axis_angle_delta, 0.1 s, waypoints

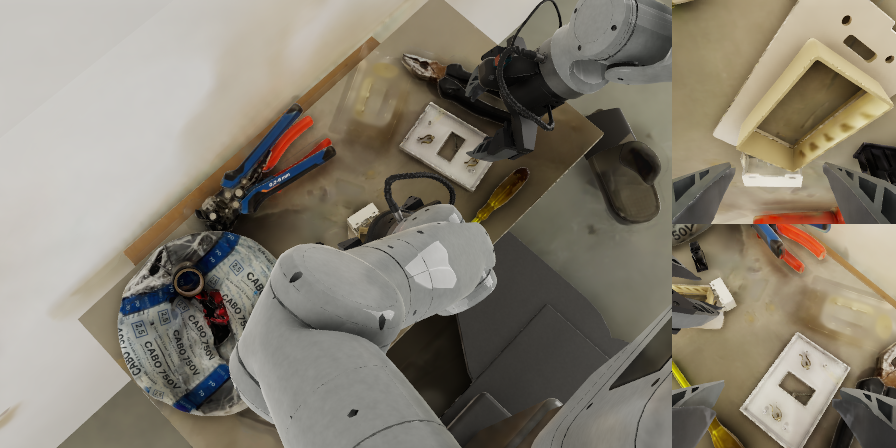R 333 -250 127, 35 37 -86, 72 -70 -1, 78. L 349 -75 32, 49 -9 -87, 17 99 0, 58. Camera 133 201 1113, 22 -22 -95, -70 -72 0

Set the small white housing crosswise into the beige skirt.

right position: 0.0 0.0 0.0; rotation: -0.92 -0.40 0.03 0.3; gripper: 7.9
left position: 0.2 0.0 -0.6; rotation: -0.88 0.12 0.45 0.3
